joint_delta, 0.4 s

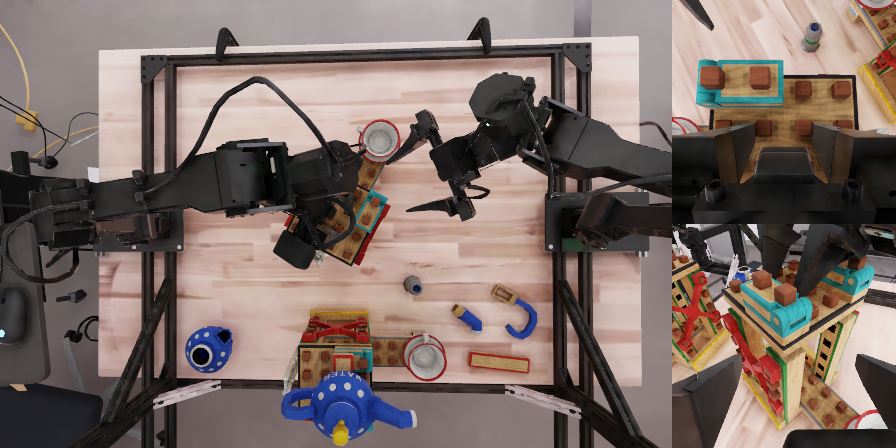R joints -27 79 55 -12 -44 -26, 62 -69 235, -36 83 -42, 92 39 -1, 79. L joints 8 103 101 -63 18 -148, 8 31 234, -24 -44 -86, -88 47 1, 45. Camera -2 8 850, 0 5 -100, 0 -100 -5

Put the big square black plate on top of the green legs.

R500500500500500500501 L499500486514499503485
